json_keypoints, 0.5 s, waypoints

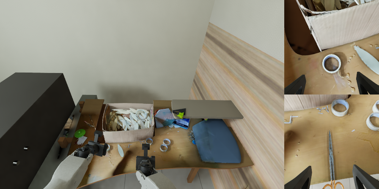R 584 33 93, 67 -3 -74, -4 -100 0, 59. L 672 313 100, 70 -17 -70, -24 -97 0, 73. Base. Camera 155 59 916, 79 -1 -61, 0 -100 1
{"right": {"points": [503.3, 35.8, 181.5, 585.6, 72.1, 92.8, 582.7, -6.9, 93.1]}, "left": {"points": [588.6, 333.8, 183.5, 661.1, 268.2, 100.0, 683.6, 358.2, 100.3]}, "base": [0.0, 0.0, 0.000]}

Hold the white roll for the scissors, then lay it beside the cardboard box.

{"done": true}
